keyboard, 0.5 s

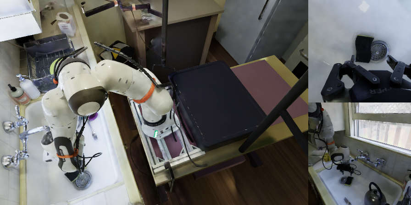R -470 1140 362, -1 100 -2, 85 -1 -52, 81. Camera 1079, 0 82 57, 100 0 0

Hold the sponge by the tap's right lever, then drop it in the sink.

> a5 f16 s2
